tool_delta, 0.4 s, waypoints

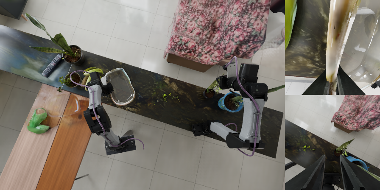R 444 830 219, -11 90 43, 98 4 18, 34. L -225 1098 199, 29 96 7, 89 -29 35, 7. Camera 1134, 0 99 15, 100 0 0

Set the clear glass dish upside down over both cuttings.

R500500500500500500501 L500510473498502501493
